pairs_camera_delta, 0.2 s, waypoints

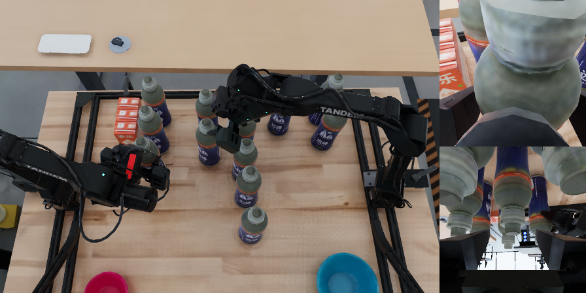R -15 -63 887, -70 19 69, -17 89 -42, 63. L -198 24 952, 30 -49 82, 94 31 -15, 64. Camera 1018, -1 -42 -91

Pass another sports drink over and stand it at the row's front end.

R: position x=-8 y=+3 z=+12 rotation rx=+0.1 ry=+0.4 rz=+0.3 grip=-1 | L: position x=+0 y=+2 z=+4 rotation rx=-0.2 ry=+0.1 rz=-0.5 grip=+13
